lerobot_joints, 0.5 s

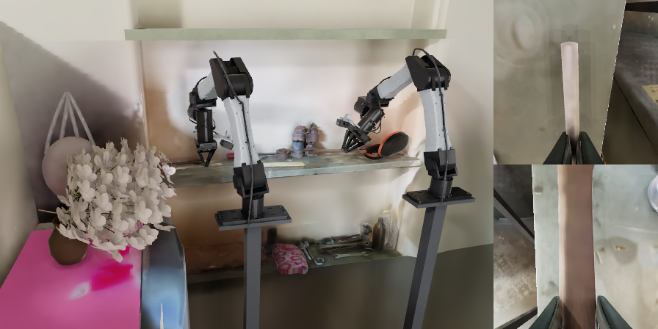R joints 8 110 73 -44 -38 -74, 358 -157 59, 4 62 -78, 100 -8 0, 23. L joints 14 113 83 -61 0 101, 351 397 45, -2 0 -100, -100 -6 1, 7. Camera -956 554 531, 91 -21 -35, -23 -97 1
{"right_j1.pos": 7.8, "right_j2.pos": 109.8, "right_j3.pos": 72.9, "right_j4.pos": -43.7, "right_j5.pos": -37.5, "right_j6.pos": -74.5, "right_grip.pos": 23, "left_j1.pos": 14.2, "left_j2.pos": 113.0, "left_j3.pos": 83.3, "left_j4.pos": -61.2, "left_j5.pos": -0.1, "left_j6.pos": 100.8, "left_grip.pos": 7}

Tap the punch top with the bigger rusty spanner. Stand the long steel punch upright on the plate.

{"right_j1.pos": 14.0, "right_j2.pos": 100.5, "right_j3.pos": 69.2, "right_j4.pos": -38.8, "right_j5.pos": -34.3, "right_j6.pos": -59.8, "right_grip.pos": 0, "left_j1.pos": 13.9, "left_j2.pos": 106.5, "left_j3.pos": 83.6, "left_j4.pos": -59.0, "left_j5.pos": 15.4, "left_j6.pos": 90.7, "left_grip.pos": 0}
